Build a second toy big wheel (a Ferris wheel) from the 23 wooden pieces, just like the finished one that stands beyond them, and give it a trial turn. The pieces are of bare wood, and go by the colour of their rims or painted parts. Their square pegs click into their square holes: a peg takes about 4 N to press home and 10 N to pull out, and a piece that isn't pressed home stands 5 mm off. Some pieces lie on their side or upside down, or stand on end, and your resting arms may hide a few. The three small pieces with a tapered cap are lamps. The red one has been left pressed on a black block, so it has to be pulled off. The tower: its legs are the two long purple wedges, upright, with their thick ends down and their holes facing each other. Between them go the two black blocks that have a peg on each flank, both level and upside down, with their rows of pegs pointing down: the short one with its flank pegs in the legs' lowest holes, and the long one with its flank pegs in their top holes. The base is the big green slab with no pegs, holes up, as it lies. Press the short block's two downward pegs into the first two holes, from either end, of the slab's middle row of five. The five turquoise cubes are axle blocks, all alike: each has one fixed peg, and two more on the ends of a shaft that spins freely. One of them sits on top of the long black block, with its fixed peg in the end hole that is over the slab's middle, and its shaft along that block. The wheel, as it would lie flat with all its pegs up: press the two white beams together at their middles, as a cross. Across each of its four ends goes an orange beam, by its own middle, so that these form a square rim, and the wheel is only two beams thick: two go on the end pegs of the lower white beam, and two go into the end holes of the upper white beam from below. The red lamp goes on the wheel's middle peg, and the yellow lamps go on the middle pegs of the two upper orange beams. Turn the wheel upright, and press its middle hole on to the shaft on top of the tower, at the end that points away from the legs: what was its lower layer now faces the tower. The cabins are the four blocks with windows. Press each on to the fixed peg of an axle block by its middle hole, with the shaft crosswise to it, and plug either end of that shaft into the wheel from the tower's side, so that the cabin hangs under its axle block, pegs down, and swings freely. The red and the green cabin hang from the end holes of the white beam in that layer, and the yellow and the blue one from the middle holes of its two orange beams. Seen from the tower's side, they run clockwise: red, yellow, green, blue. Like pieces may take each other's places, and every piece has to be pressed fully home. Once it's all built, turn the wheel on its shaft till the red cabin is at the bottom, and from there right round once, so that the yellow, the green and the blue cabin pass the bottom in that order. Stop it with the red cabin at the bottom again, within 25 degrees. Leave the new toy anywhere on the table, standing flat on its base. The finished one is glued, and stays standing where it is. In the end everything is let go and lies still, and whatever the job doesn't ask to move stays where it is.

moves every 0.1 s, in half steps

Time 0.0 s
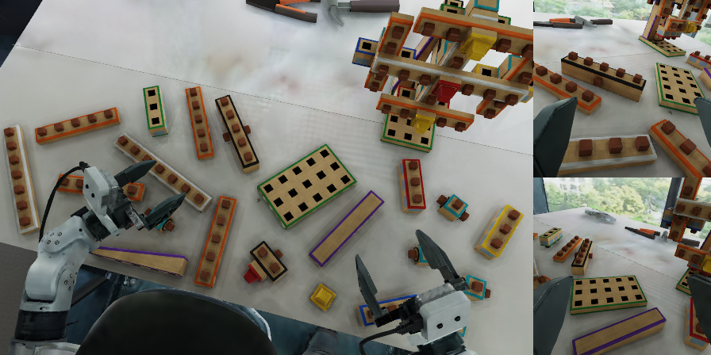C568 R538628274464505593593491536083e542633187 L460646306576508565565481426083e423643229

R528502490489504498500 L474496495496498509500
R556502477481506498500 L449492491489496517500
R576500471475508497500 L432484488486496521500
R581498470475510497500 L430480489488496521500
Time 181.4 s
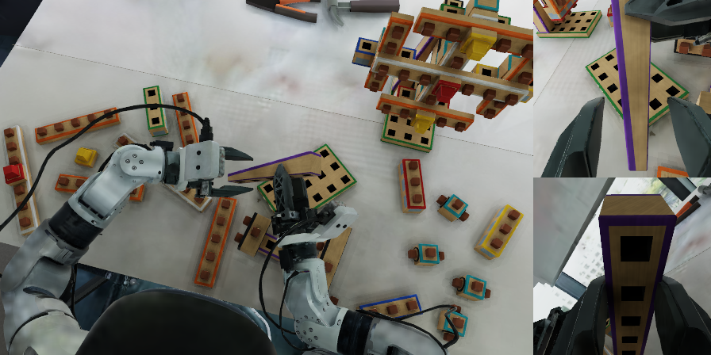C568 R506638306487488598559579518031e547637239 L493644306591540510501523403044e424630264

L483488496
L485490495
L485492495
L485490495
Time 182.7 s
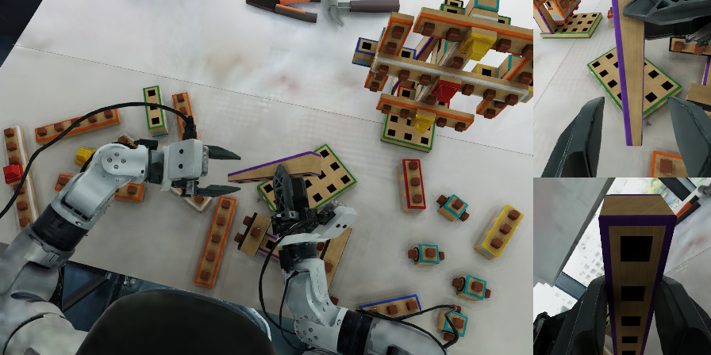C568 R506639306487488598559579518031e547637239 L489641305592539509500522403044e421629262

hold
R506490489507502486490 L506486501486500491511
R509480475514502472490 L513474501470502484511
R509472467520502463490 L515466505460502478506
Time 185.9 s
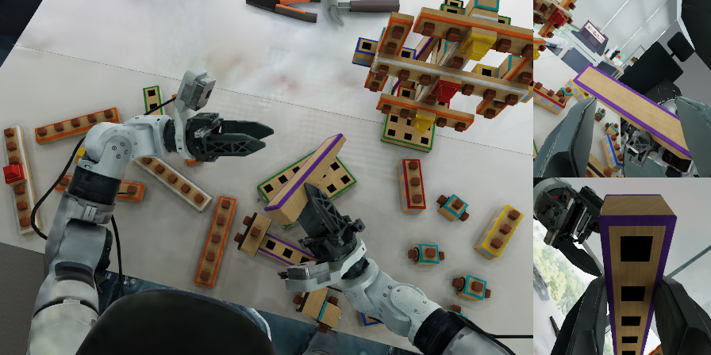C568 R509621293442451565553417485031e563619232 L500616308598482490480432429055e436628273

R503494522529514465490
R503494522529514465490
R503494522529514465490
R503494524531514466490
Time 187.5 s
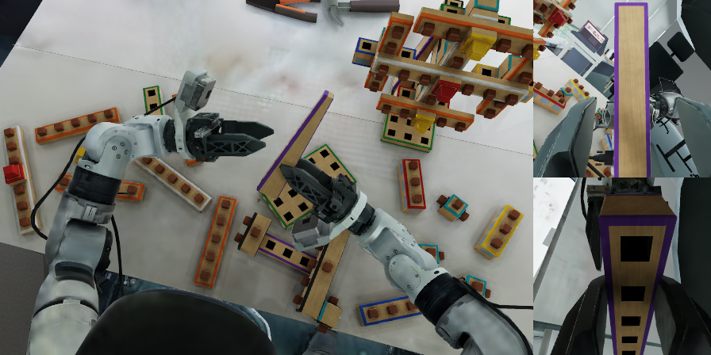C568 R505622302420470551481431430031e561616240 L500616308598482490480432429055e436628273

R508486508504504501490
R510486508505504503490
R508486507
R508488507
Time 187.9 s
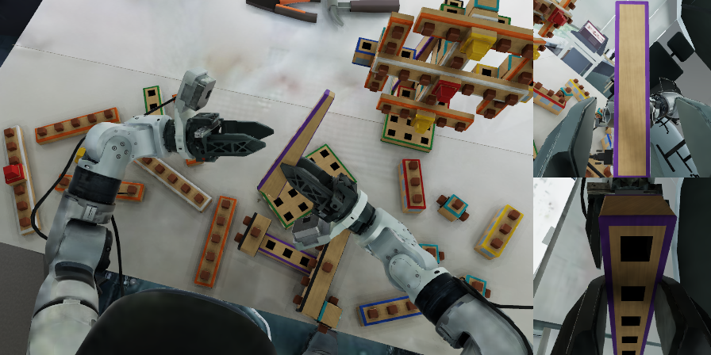C568 R506622303420470552480432430031e561616240 L500616308598482490480432429055e436628273

R505490505
R505492503
R502496502
hold
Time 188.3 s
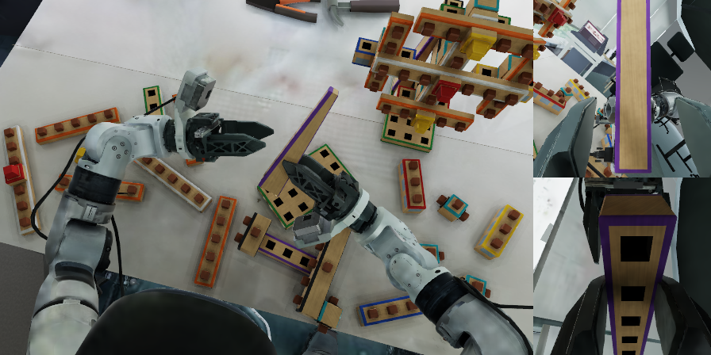C568 R506621303421468552481432429031e561616240 L500616308598482490480432429055e436628273

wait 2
L518498496
L531498493
L535496490
L527494494
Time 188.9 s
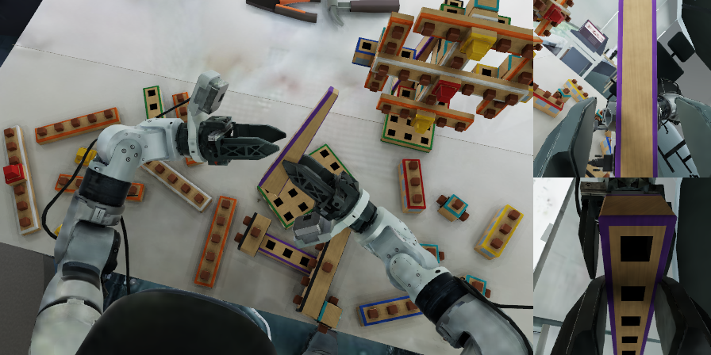C568 R506621303421468552481432429031e561616240 L505616307598482490480431430055e439630274

L522492497
L518492498
L518492498
L516494498
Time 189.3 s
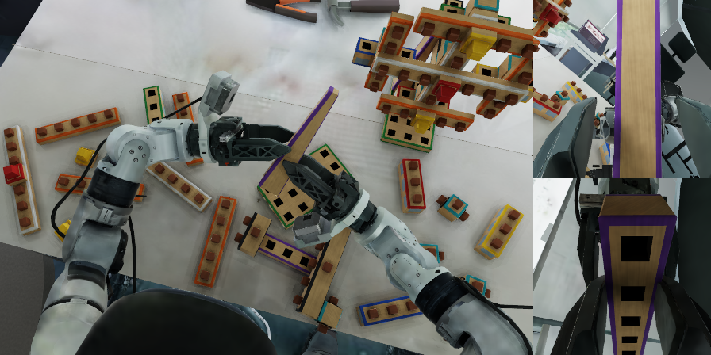C568 R506621303421468552481432429031e561616240 L508616307598482490480432430055e441630274

L516494498
L516494498
L512496499
L506496501
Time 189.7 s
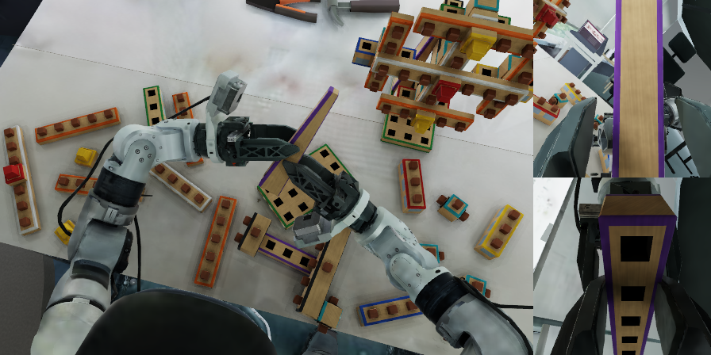C568 R506621303421468552481432429031e561616240 L510615306598482490480432430055e442630274

hold
L502498500500500502460
L502500500500500502460
L502498500500500500460
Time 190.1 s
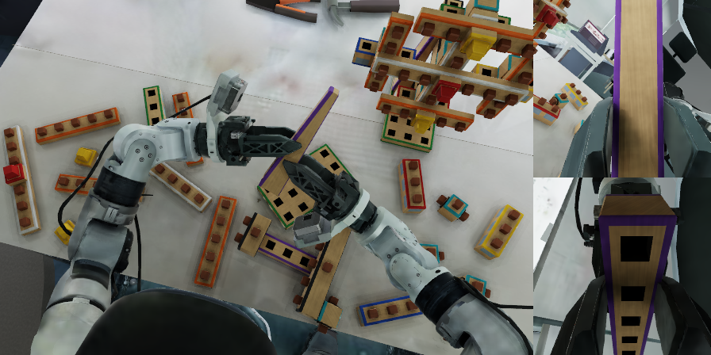C568 R506621303421468552480432429031e561616240 L511615306598482491481432430031e442630275

L500498500502500500470
L500498500500500500470
L500500500500500500470
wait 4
R500500500500500498514
R500500500500500500509
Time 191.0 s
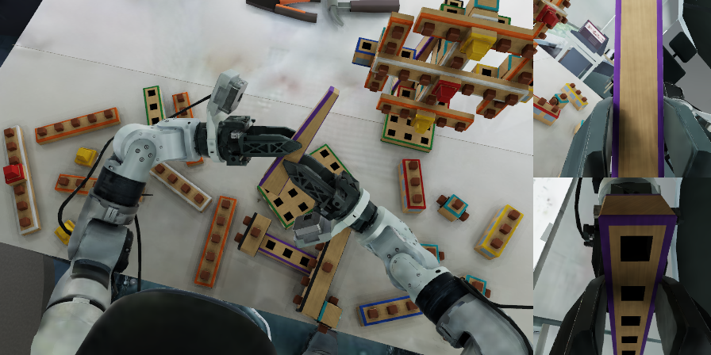C568 R506621303421468552480432429032e561616240 L511615306598482491481432430031e442630275

R500500500500500500506
hold
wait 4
R512508491
R525512482
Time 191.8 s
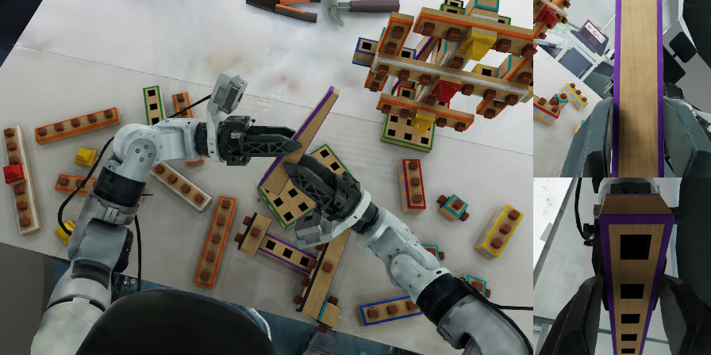C568 R508621302421468552481432429040e562616239 L511615306598482491481432430031e442630275

R523510485
R520506487
R517506486
R520510487
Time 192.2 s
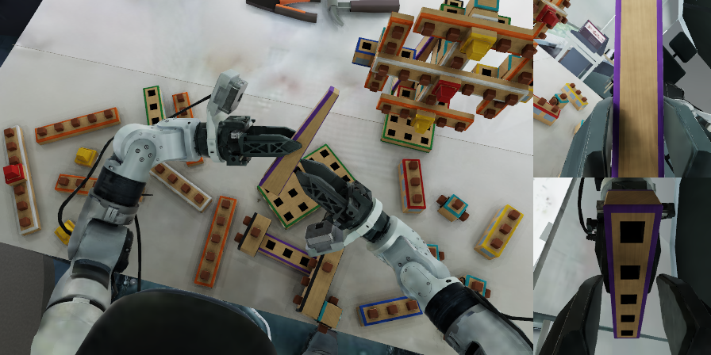C568 R511622300421468552481432429040e563615237 L511615306598482491481432430031e442630275

R518508488
R516508490
R516510490
R514510491
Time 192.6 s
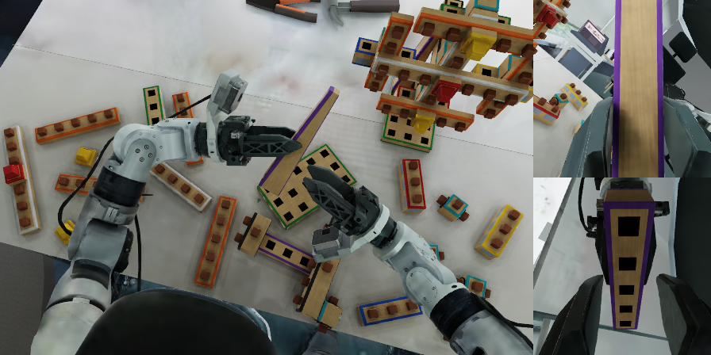C568 R513623298421467552481433429040e564615235 L511615306598482491481432430031e442630275

R516510490
R511508495
R508506498
R504506499
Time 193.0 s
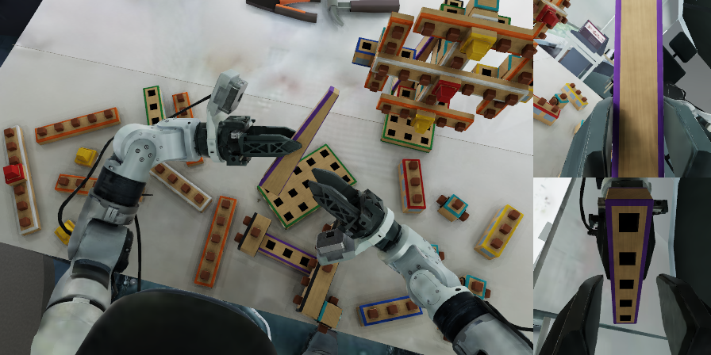C568 R515624298421467552481433428040e564615235 L511615306598482491481432430031e442630275

R502504500
R502504500
R502504500
R502504500
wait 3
R514504497490502510500
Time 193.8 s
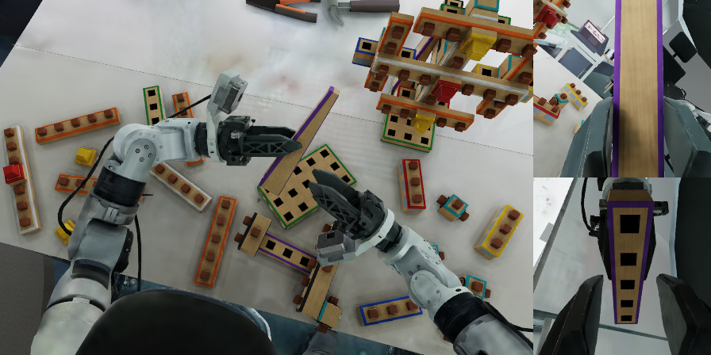C568 R515624297421468552481432430040e564615234 L511615306598482491481432430031e442630275

R528506496480506523500
R533504493475506534500
R533500493475506536500
R533498493475506536500
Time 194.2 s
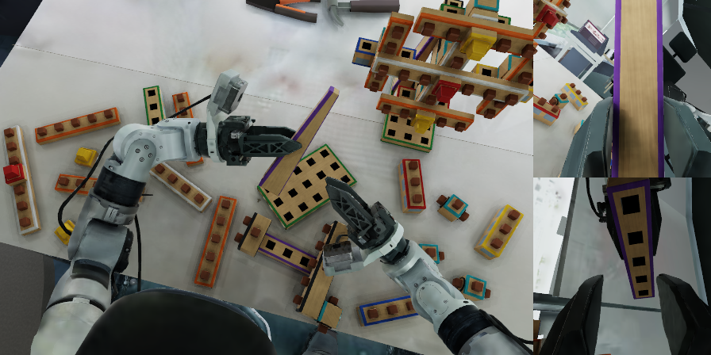C568 R521627296430464561491419442040e565615231 L511615306598482491481432430031e442630275

R534500495475506536500
R533500493476506538500
R533500493476506538500
R533500493475506536500 L502510489512506510490
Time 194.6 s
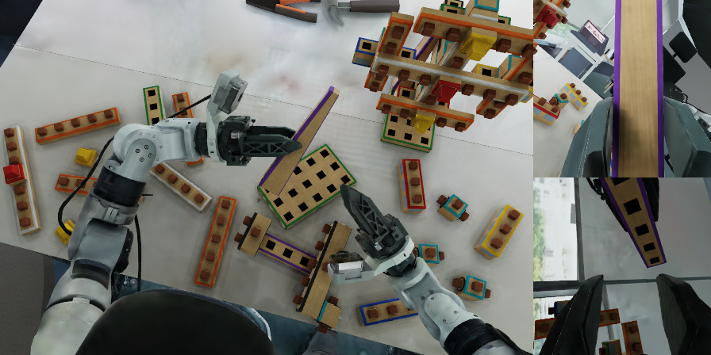C568 R528628295441460571507411456040e566615228 L511615306598483490481432429031e442630275

R533502493475506536500 L502522479523512521490
R533504493473506537500 L502532471533516530490
R533504493474506539500 L502532471533516530490
R533502493474506539500 L502534471533516530490
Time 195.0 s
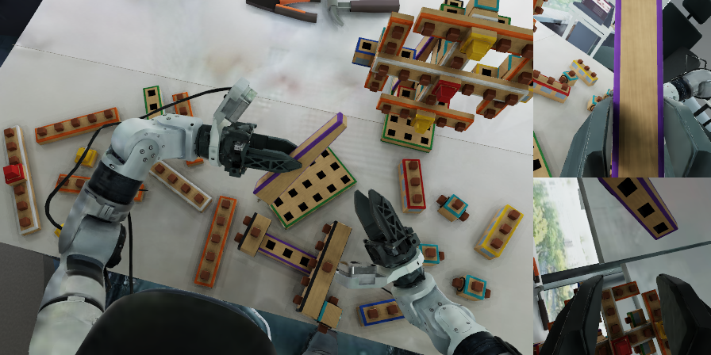C568 R533629294452461578522408468039e566613225 L511619302598498481484441421031e441627276

R535504492476508538500 L502532473533516530490
R535504492473508537500 L500534473536516531490
R533506493473506537500 L501534475536516531490
R533508493473506537500 L499534476533516530490
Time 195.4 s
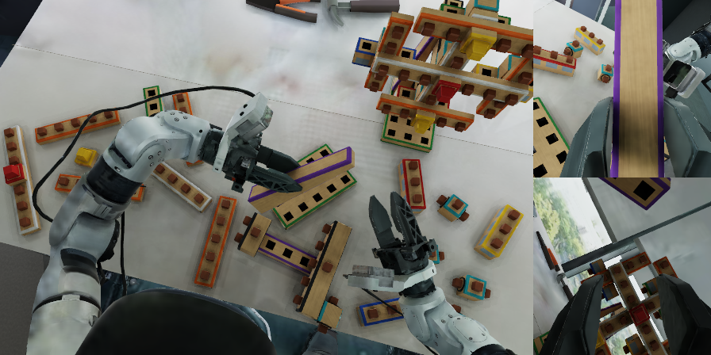C568 R540630292465466587542411482039e567611222 L512625296593524472484457411031e440623277

R533512491474506539500 L499532476533516530490
R535512490471506537500 L497534476533514530490
R533512491471506537500 L497534476534514531490
R533512491471506537500 L498534480534514531490
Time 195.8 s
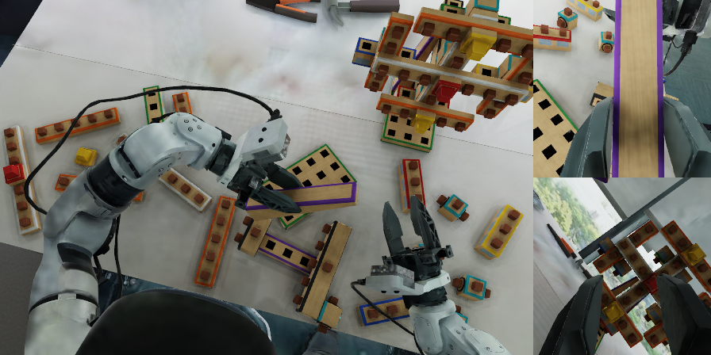C568 R546632291475474593560420494039e568608220 L512631290583545468480471406031e440619279

R533512491472508539500 L498534482536512531490
R535512490471508537500 L496536482535512529490
R535514490471508537500 L496534482535512529490
R534514488471506537500 L497534484535512529490
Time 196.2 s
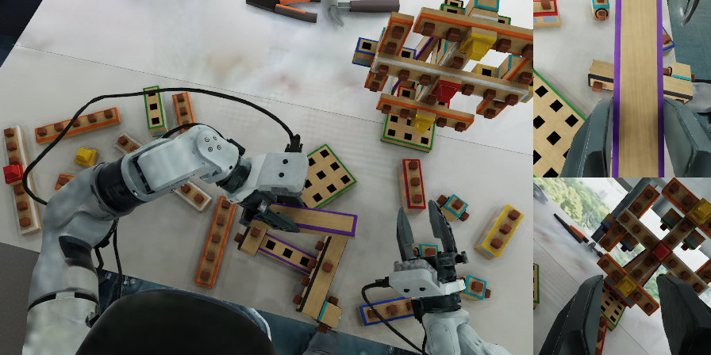C568 R552633289484486598575434503039e568604218 L512637284570565471473487405031e442616281

R534514488472508539500 L497534486536512531490
R534514488474508539500 L498534484533512530490
R535514490471508537500 L498534484535512529490
R536514488471508537500 L497534486535510529490
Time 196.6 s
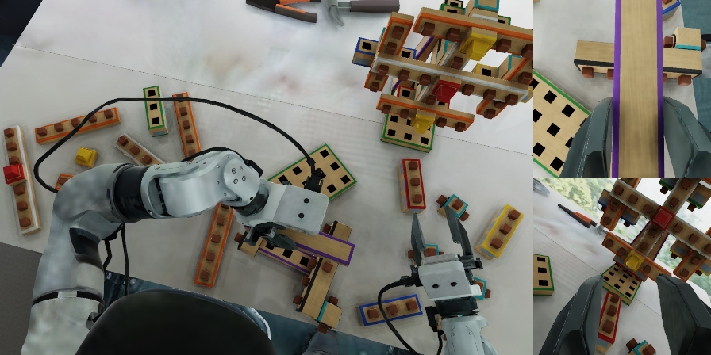C568 R558635287490500599588453509039e568600216 L512642279554582479464500407031e447612282

R538514487471508537500 L497532488535510529490
R535514490475508536500 L495538495528506525490
R533512491476508532500 L494542501522504518490
R525510492481508525500 L495538507514500509490
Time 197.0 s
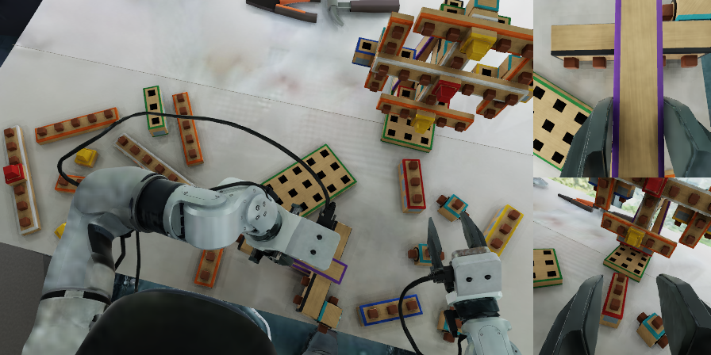C568 R563636286493513599596473511039e567596214 L511649275541591489457508410031e453611283

R525510490481506525500 L500520510509498504490
R525514490480506523500 L503506512506496501490e498490502
R526512490480506523500 L505500513506496499490e498486502
R517512492487506515500 L502498508
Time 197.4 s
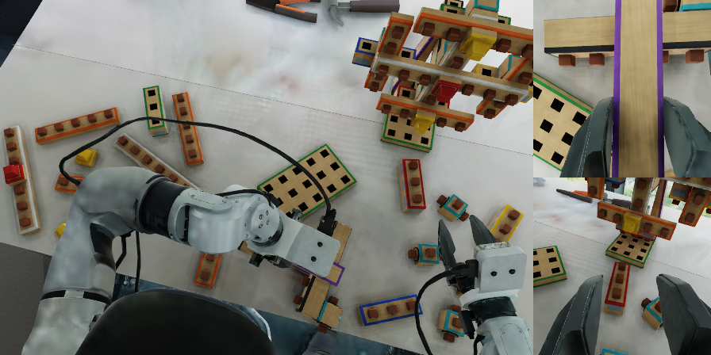C568 R567637285493521598599487510039e566592213 L511652275539592491456510411031e453610283

R517512492487504513500 L502498510
R515512493487504513500 L503496514
R521512491485504514500 L505496511
R519510494485504516500 L504496509
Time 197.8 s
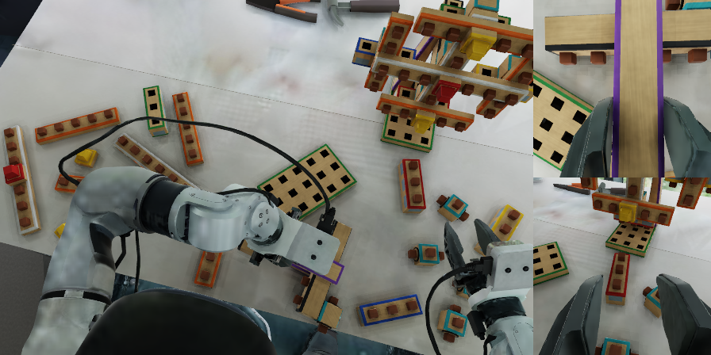C568 R569638284493527596600496509039e566591213 L511652276539592492457510410031e453610283

R515508495488504511500 L503496505
R511506495493504506500 Le496486501
R505504497 Le496486501
R503502497 L497504495
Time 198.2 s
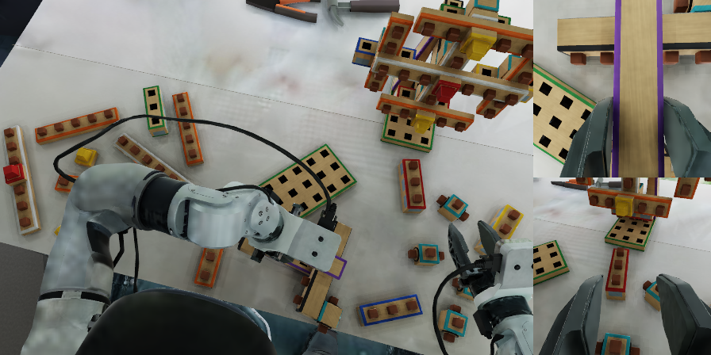C568 R570638284493530595600501507039e566590213 L512651277540591493458512410031e453608283

R503502497 L497506495
R503502497
R503502497
R502502498
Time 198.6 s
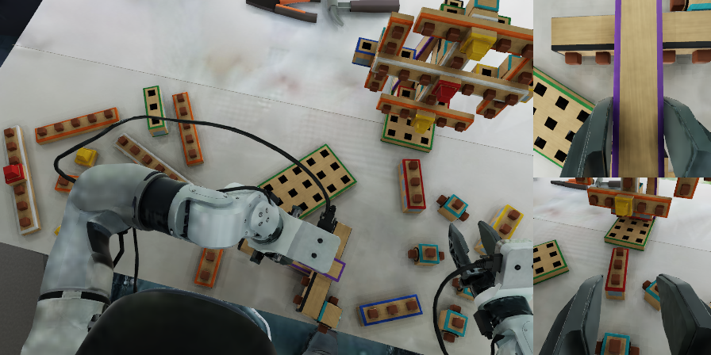C568 R570638284493530595600500507039e566589213 L512651277540591493458511410031e453608283

hold
hold
hold
L495498503
